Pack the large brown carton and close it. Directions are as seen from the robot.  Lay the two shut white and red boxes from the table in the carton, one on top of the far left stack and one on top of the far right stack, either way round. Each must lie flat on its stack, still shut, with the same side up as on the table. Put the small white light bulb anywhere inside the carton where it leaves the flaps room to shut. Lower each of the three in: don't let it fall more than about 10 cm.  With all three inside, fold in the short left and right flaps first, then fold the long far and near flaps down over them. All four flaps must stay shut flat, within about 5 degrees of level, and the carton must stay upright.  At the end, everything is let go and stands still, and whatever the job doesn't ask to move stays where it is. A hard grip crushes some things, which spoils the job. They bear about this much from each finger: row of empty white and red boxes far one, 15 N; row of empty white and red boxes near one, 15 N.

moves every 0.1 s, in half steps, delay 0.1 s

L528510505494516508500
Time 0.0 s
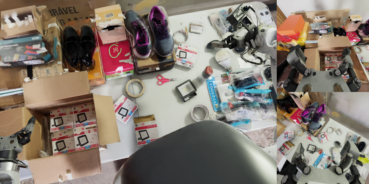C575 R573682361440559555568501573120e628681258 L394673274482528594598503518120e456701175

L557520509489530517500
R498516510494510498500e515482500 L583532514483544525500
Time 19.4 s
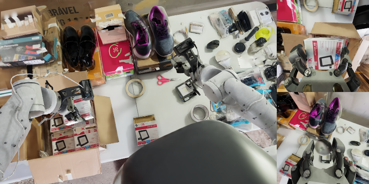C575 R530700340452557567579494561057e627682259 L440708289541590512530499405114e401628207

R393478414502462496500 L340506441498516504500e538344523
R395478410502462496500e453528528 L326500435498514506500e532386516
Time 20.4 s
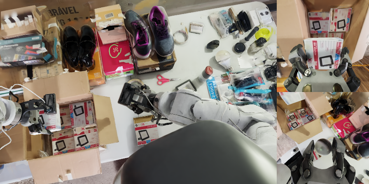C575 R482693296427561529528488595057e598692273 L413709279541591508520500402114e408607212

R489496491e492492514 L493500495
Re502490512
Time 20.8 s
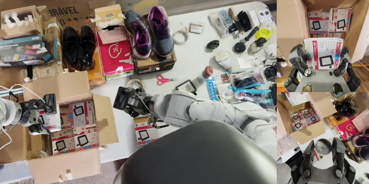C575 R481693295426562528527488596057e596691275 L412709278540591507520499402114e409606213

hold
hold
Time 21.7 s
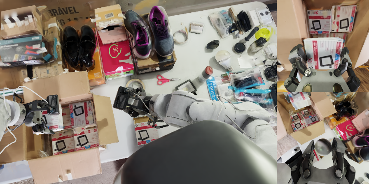C575 R481692295426561529527488595057e596691275 L412719280540591508520500402114e409612217

L502590501e510556539
L503584499e511554535
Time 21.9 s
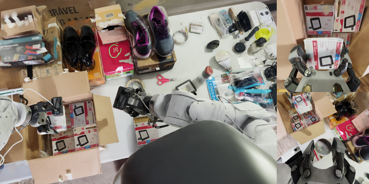C575 R481692295426561529527488595057e596691275 L413728280540591508520500402114e410617221

L498574495
L498568495
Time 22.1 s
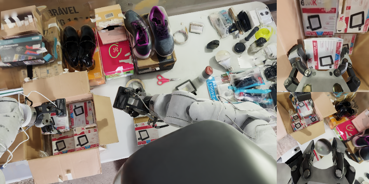C575 R481692295426561529527488595057e596691275 L413736280540591508520499402114e411622224

L503548499
L508534501
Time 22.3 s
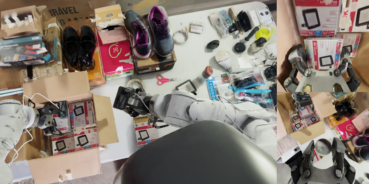C575 R481692295426561529527488596057e596691275 L413741280540591507520499402114e412626225

L517516505
L525506506
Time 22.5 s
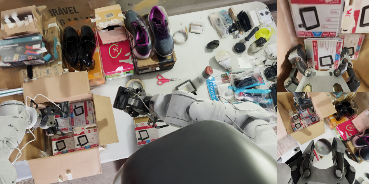C575 R481692295426561529527488596057e596691275 L414743280540592507520499402114e412628226

L520500504500500500514
L510500502501502498507
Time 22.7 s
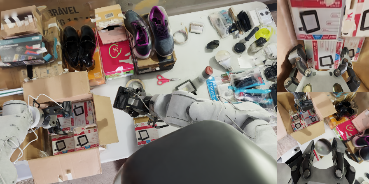C575 R481692295426561529527488596057e596691275 L416743281540592507520499402115e412628226

L502500501500502500505
hold
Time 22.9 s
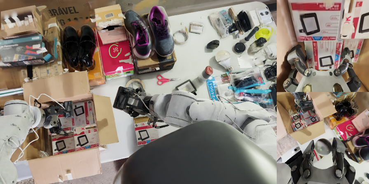C575 R481692295426561529527488596057e596691275 L416743281540591507520499402119e412628226

hold
hold
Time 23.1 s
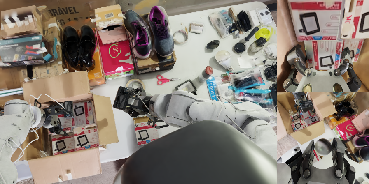C575 R481692295426561529527488596057e596691275 L416743281540591507519499402119e413628226

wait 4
R500500500500500500490 L501468498
L499438497
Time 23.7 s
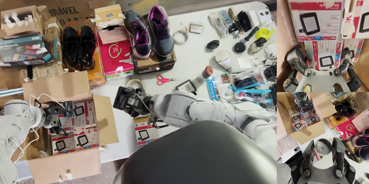C575 R481692295426561529527488595057e596691275 L417742280540591507519499402119e412626226

L494410500
Re506486516 L494398498
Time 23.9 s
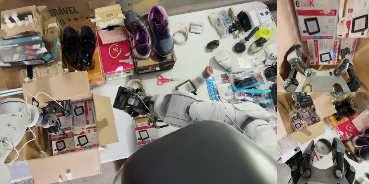C575 R481692295426561529527488595056e597690276 L417733280540591506519498402119e411619223

R470498483499496497490e471488527 L494380500
R440496468496492494490 L494368500
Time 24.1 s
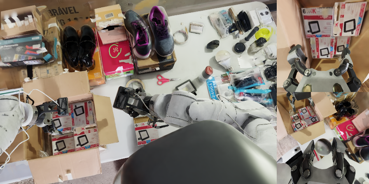C575 R479693294427562528527488596056e594690278 L416721280540591506519498402119e411611219

R403494446490490493490 L478380480509480495489
R386492436490488493490 L463398458515460491489
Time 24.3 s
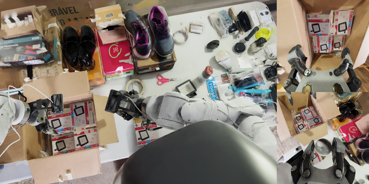C575 R470692289428565523523491597056e583690280 L415708279541591511525501403116e410603211

R378490429490486493490e369468527 L451442431515446489476e477446369
R379492431489486491490e373454522 L451470427519440486482e481468361
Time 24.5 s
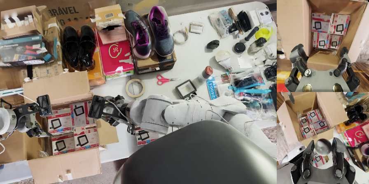C575 R461692283428567518519494598056e573689281 L411702274541589521538504408107e408599202

R379492436491486492490 L447488415517436485473
R379494436489488491490 L449488420519436486482
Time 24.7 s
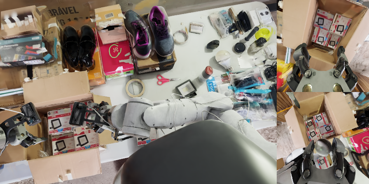C575 R445691275430570511513498599056e557684282 L404700265537584539563508423086e406596184

R419536450490494483490 L452486423520436484473
R458574467490498476490e449468498 L450486424521436485482
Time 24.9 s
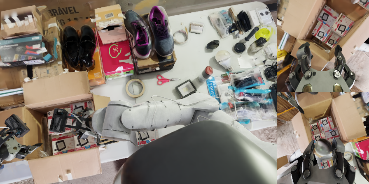C575 R435692269433574506510501599056e548681280 L398698257531579553580509441070e406596171

R495602485493502471490e480478507 L447488421521436487474
R514602504499506471490 L447488419519436486482
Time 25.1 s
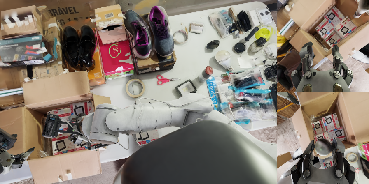C575 R434703267441580503511504599056e544679280 L393697250520573566592509462054e410594162

R516594503498504480490 L446502416517438485472
R512582498497502486490 L445516416519438486481
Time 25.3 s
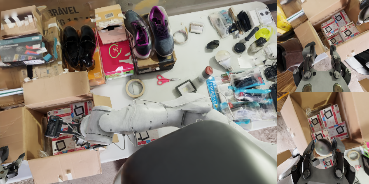C575 R436710267446584504512503599056e544679279 L388696244511568572598507479041e412591159

R496564500497502492490e495494502 L452562430520448489475
R478548501e486486503 L459602443518458493484
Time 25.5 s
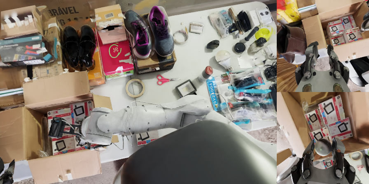C575 R436719266450586502513505599056e543679278 L380700236494560580600503505021e411595156

R468536508 L474630465516474494486e443616496
R467540506 L483636480513486499493e452634495
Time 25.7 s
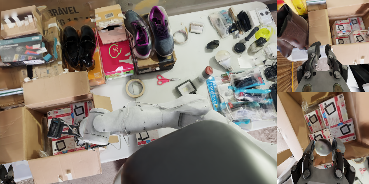C575 R432721267449586503513504599056e541678278 L377712232487555583599500515010e406606155

R474546504 L483620510509492499490
R481550503 L480598537507494499495
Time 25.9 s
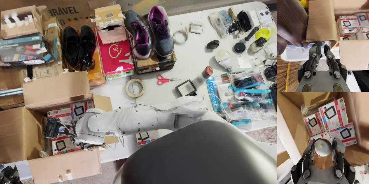C575 R429723267448586503513504599056e539678276 L376722232485552584598500517003e403616154

R488554502 L477552560506496502500
R491556501 L481524566
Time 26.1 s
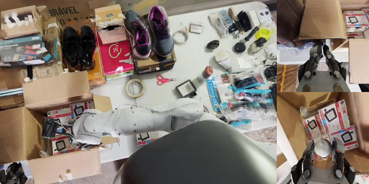C575 R426727267448585503513504599057e537678274 L374732236484551584598499519000e402628152

R499538502 L486500544
R504518502 L493496517
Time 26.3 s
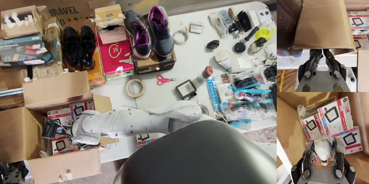C575 R425732267449586503513504599056e535678272 L372733243483550585598500519000e403633152

R504508502
R504508502
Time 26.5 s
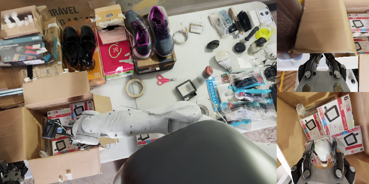C575 R425732267449586503513504599056e535679272 L372733243483550585598500520000e403634152

R504508502
R503506503
R503506503
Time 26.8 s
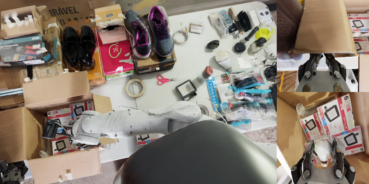C575 R425732267450586503513504599056e535679272 L372733243483550585598500520000e403634152

R502504501
hold
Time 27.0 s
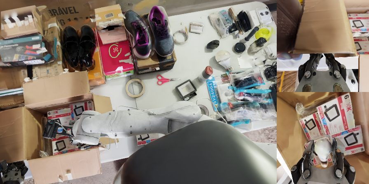C575 R425733267450586503513504599056e535679272 L372733243483550585598500520000e403634152

hold
hold
R501500503500500500516
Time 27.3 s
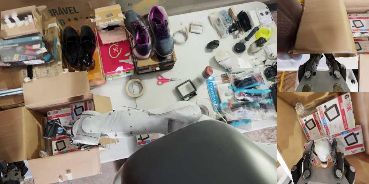C575 R425733267450587503513504599056e535679272 L372733243483550585598500520000e403634152

R501500503500500500516
R499498502500500500511
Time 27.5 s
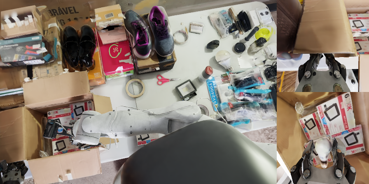C575 R426733268450587503513504599069e535679272 L372733243483550585598500520000e403634152

hold
hold
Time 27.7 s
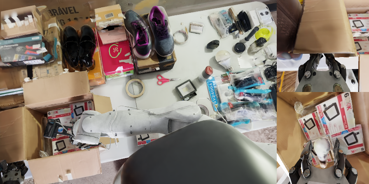C575 R426734268451587503513504599071e535679272 L372733243483550585598500520000e403634152

R498496499
R499496497
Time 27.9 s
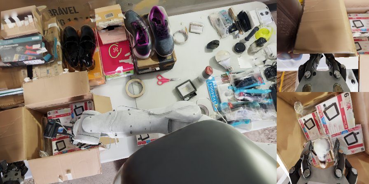C575 R426733268450587503513504599071e535678272 L372733243483550585598500520000e403634152

R501468498
R504438500
R509410504504498506496
